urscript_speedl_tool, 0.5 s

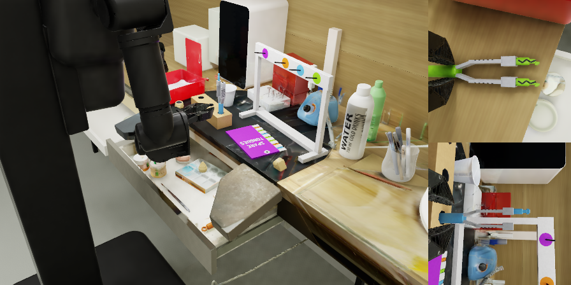R -22 655 1315, 80 1 60, 60 0 -80, 28. L -255 721 1805, 15 97 20, -82 1 57, 18. Camera 737, -1 52 85, 100 1 0

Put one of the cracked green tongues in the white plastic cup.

speedl(in_tool([0.085, -0.020, -0.011, 0.39, -0.10, -0.03]), a=5) # right
rq_move(178) # right
speedl(in_tool([-0.023, -0.010, -0.128, 0.38, -0.11, -0.40]), a=5) # left
rq_move(255) # left
